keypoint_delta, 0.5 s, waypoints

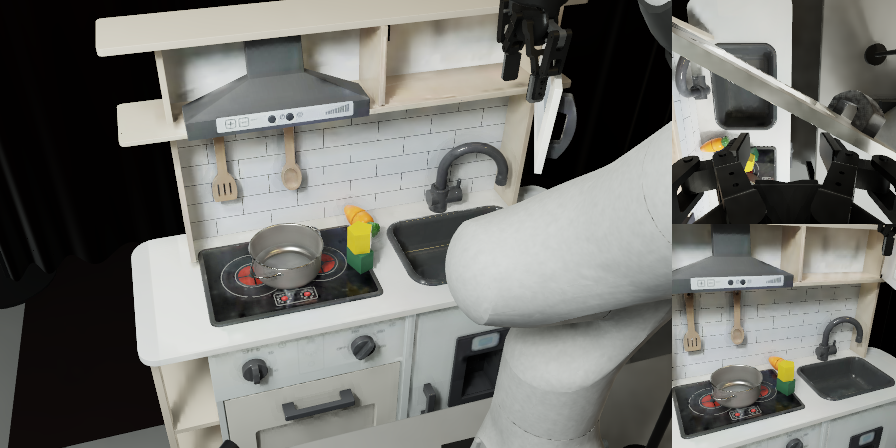R 243 382 828, 0 100 0, 27 0 -96, 60. Camera 738, 0 60 80, 100 1 0

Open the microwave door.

R549500490499499505502499496
